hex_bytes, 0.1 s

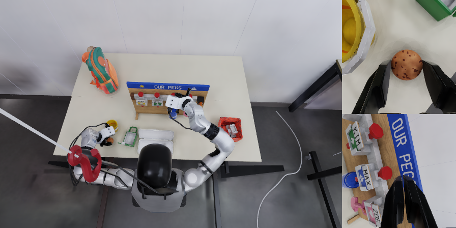R 32 748 489, -42 47 78, 24 -77 60, 0. L -346 1037 358, 28 95 15, 45 1 -89, 40. Camera 1069, 1 89 46, 100 -1 0

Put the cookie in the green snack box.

800800800800800800FFF8A480F7297C57FB8C1FFF
